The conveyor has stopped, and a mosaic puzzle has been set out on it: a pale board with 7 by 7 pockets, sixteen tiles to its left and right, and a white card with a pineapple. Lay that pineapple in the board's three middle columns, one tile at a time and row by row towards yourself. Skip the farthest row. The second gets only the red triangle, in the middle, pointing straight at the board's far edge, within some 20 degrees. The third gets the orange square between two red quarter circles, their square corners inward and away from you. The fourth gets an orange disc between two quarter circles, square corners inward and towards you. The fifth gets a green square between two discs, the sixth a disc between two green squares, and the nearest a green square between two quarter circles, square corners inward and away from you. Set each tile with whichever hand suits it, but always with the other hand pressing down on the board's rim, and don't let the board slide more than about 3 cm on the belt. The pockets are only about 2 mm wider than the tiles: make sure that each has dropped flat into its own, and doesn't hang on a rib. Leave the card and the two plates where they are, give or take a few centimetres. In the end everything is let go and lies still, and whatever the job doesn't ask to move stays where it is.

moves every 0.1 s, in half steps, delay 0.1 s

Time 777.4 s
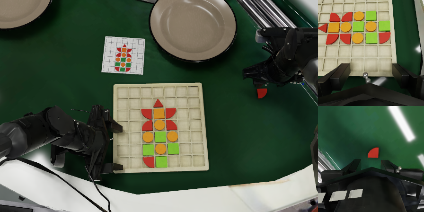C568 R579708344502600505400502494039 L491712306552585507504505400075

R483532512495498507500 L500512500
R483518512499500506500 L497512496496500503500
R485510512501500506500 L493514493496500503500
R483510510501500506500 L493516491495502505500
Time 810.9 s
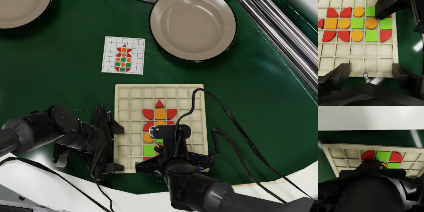C568 R519714301497590542400501492000 L492714306551586505504503400075

R492506499 L479528481491500509500
R496510497 L479528481491500507500
R499516492497498496500 L481528480491500507500
R501518492 L481528478491500509500
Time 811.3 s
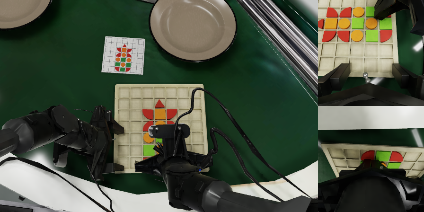C568 R519714302498591542400501493000 L492714306551586505504503400075

R499516492 L481528478491500509500
R499516492 L479528481491500507500
R501516492 L481528480491500507500
R499516492 L481528480491500509500
R499516492 L481528478491500509500
R501516492 L481528480491500507500
R501516492 L481528480491500507500
R499516492 L479528481491500509500
R499516492 L479528481491500509500
R501516492 L481528480491500507500
R501516492 L481528480489500508500
R499516492 L479528481491500509500
R501516492 L481528478491500507500
R511516492496502497500 L481528478491500507500
R519518493496504497500 L479528481491500509500
R519518493496504497500 L481528480491500509500
R523518493496506497500 L481528480491500507500
R527518492495506495500 L481528480491500507500
R531518492495506495500 L479528481491500509500
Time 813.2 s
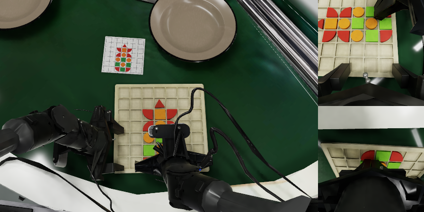C568 R519714302498590543400501492000 L492714306551586505504503400075

R535518493495508495500 L479528479491500509500
R533516494495508495500 L481528480491500507500
R531514494495506493500 L481528480491500507500
R525514493497504492500 L479528481491500509500
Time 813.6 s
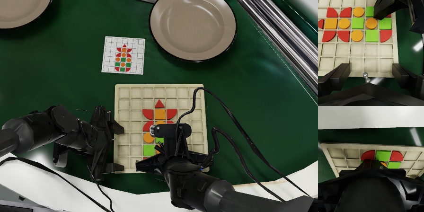C568 R520714302496591542400499493000 L492714306551586505504503400075

R519512491497504492500 L479528481491500509500
R517512492497504494500 L481528480491500507500
R517512492497504494500 L481528480491500507500
R517512492497504492500 L479528481491500509500
R517512492497504492500 L479528481491500509500
R517512492497504494500 L481528480491500507500
R517512492497504494500 L481528480491500507500
R517512492497504494500 L479528481491500509500
R517512492497504492500 L481528478491500509500
R517512492497504492500 L481528480491500507500
R517512492497502492500 L479528481491500507500
R517512494497502494500 L479528481491500509500
R517512492497504494500 L481528478491500509500
R517512492497504494500 L481528478491500507500
R517512492497504494500 L479528481489500508500
R508492497502502500500 L479528481491500509500
R500470500505500507500 L481528478491500507500
R502462498507500509500 L481528478491500507500
R498456500508500513500 L481528478491500509500
R494458503508500513500 L481528478491500509500
